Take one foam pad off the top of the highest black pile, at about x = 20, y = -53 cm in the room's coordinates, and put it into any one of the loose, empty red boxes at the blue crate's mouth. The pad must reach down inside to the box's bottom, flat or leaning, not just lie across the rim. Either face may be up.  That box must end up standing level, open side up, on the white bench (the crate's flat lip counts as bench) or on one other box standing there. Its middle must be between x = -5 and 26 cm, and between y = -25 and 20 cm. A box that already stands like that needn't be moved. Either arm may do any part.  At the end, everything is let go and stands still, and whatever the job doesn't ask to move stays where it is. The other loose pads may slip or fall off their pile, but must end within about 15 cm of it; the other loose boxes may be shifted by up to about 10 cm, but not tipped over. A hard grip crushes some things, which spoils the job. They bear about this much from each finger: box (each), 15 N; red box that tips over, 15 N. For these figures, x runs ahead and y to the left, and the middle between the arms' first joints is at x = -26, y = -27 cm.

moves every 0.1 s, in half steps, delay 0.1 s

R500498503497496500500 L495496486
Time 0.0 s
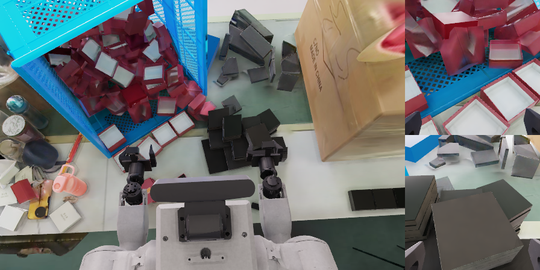C569 R555795349498539592600498504089e558780190 L434793344497537593600499504089e446780184

R502496503493492500500 L490496473
R503494508490484500500 L483492450
R505484514490480500500 L479492434
R507486512493488498500 L486498453
R507486512493486498500 L487498452
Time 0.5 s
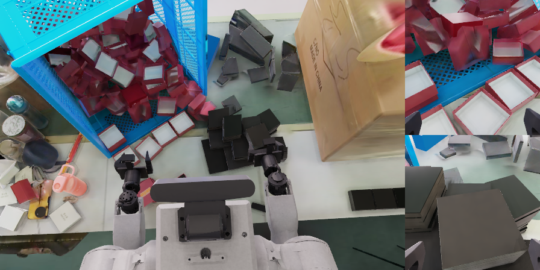C569 R556795350488546588599497515089e566781194 L430790334495538593600500505089e445775176

R502492509488482501500 L484492447
R503492510489482498500 L485488442e483460443
R511488512495492496500 L488502459
R503494508496492498500 L491502472
R499500506494490499500 L490498473
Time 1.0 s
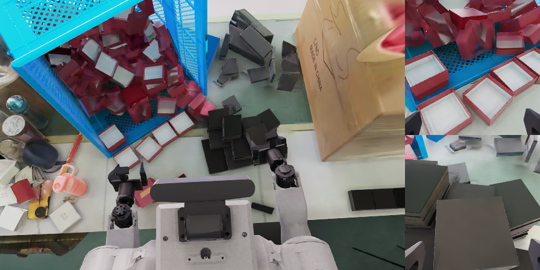C569 R556794351479552583597498526089e577782200 L427788324496538592600499505089e444768166

R500498507493490500500e543496521 L493496470
R503496508496492501500e543496521 L491500472
R502498506497492500500 L495500479
L496500488
R498502501497496500500 L496502488
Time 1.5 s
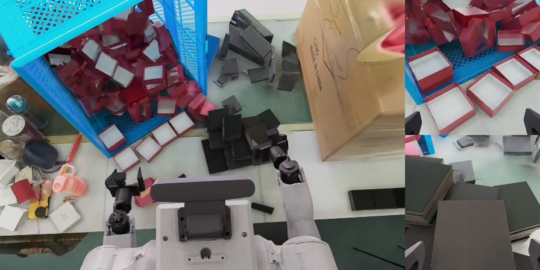C569 R557793352474555580595498532089e584781203 L425786319496538593600500505089e444764161

R498506501 L498502487e509490488
R498508501496496501500 L495500484e511490487
R501508504496496501500e525496511 L494500485
R501504504 L496502488
L498502494
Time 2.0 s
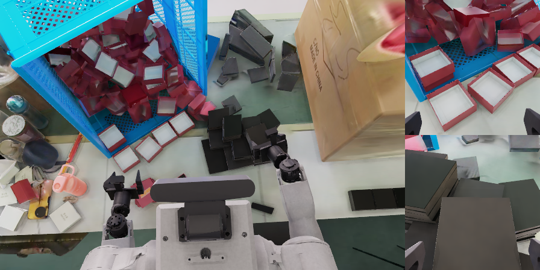C569 R556795353471557577594499535089e586780204 L424785316496538593600499504089e445762159

hold
hold
hold
L500504500
hold
hold
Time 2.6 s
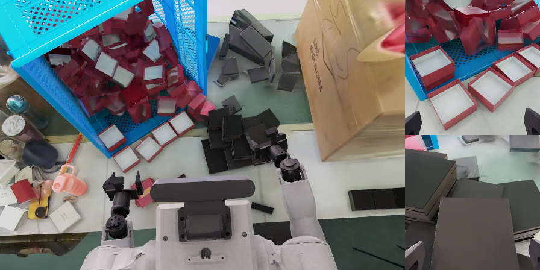C569 R556795353471557577594499535089e588780205 L424785316497537593600499504089e445762158

R499510498
R498520497
R499528498
R498532497
R499526496
R501518494e512494496
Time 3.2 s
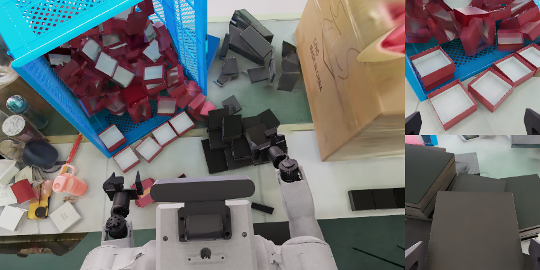C569 R556800353471557577594499535089e587780205 L424785316497537593600499504089e445762158

R500510497500500500482e513494498
R499506496500498500482
R500502497499500498492
R500502497
hold
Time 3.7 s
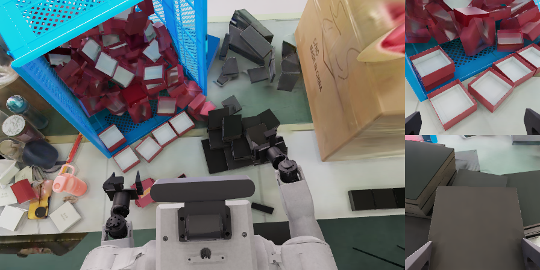C569 R556801353472557577594499535074e588780204 L424785316497537593600499504089e445762158

hold
R499484498
R499470498
R500450500
R501438502
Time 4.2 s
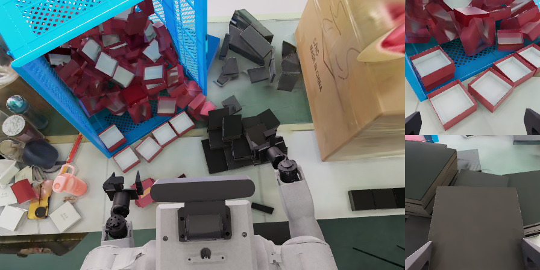C569 R556798352472558576594500535074e589780205 L424785316497537593600499504089e445762158

R502458503
R501480504e512498506
Re511496502
hold
hold
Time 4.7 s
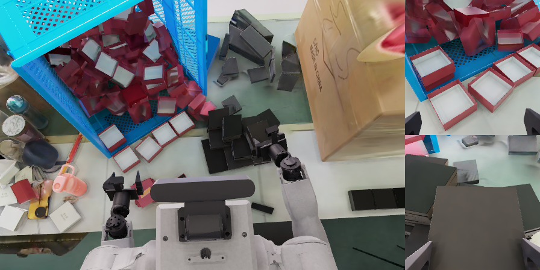C569 R556791353472557577594499535074e591779206 L424785316497537593600499504089e445762158

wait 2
R483498500500490500500
R467496502497482500500
R450492507496472498500
R444484511498466494500
R439484512497464492500e582476578
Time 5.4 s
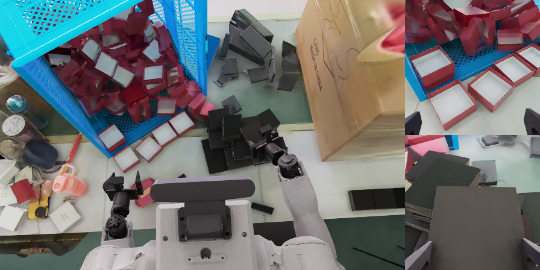C569 R546791352459559569586500551074e599777213 L424785316497537593600499504089e445762158

R441486514497464492500e581472587
R440486517497462490500
R443484517499462488500
R444482519500464490500
R443486520500466490500
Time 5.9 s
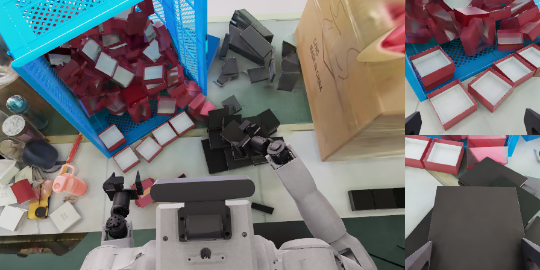C569 R528790353442565549564498577074e613772234 L424785316497537593600499504089e445762158

R440488519501466487500
R437486519501464487500e527466614
R433484520502460486500e520464622
R428486520502456486500e510462629
R421486524504452485500e496464637
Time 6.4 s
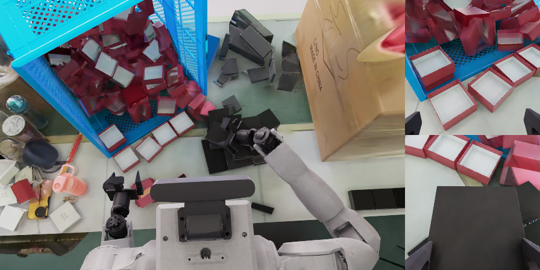C569 R514790354437571532542496591074e617767254 L424785316497537593600499504089e445762158

R412486522504450482500e484462643
R405488523506446481500e471462650
R398488523507442480500e459460657
R391492523509440478500e446460659
R381494523509436478500e430460661
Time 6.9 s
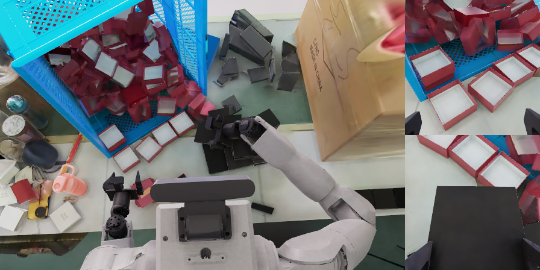C569 R501790355437576516517493598074e614763273 L424785316497537593600499504089e445762158

R376500524511434477500e417460660
R373504526512434476500e406460656
R399500525511448482500e421466625
R398504523511448482500e414468616
R398508523513450483500e408470607
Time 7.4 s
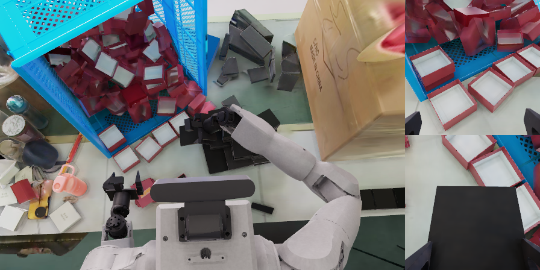C569 R484793357443582500484489598074e602759293 L424785316497537593600499504089e445762158

R421502521510464490500e427478576
R426504517510468493500e431484561
R431512514508470494500
R450514509505478494500
R448516511506480495500
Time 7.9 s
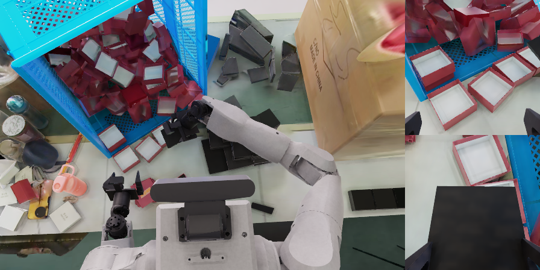C569 R468798360451587490457486589074e586755308 L424785316497537593600499504089e445762158

R437522509508474497500
R444522511506476495500
R441520504505478496500
R446520505506480498500
R454522509506482498500
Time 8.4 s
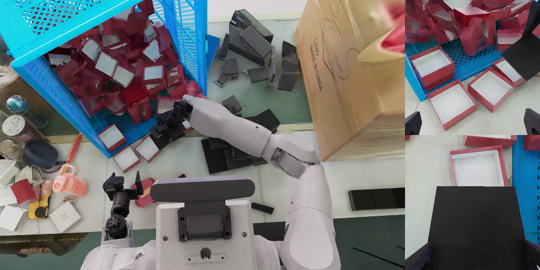C569 R455804361456589485439483577074e573754314 L424785316497537593600499504089e445762158

R462520506505484496500
R478508504503492498500
R481504504502494499500
R482508503502492499500
R484510505503492498500
